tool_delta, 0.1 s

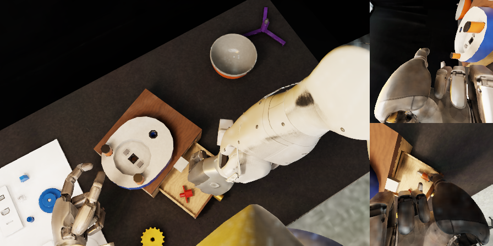R 66 897 163, -3 90 44, 81 -24 54, 27, tips -43 -76 195, -40 -112 198, -22 -78 99, -2 -81 93, 16 -87 81. L -180 757 126, 57 -2 82, -55 74 39, 54, tips -49 65 193, -48 132 199, -20 79 100, 0 81 94, 18 85 83. Camera 955, 0 95 30, 100 0 0

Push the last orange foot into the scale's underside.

R500500500500500500499t500500500i500500500m500500500l500500500 L506502495498498491502t500500500i500500500
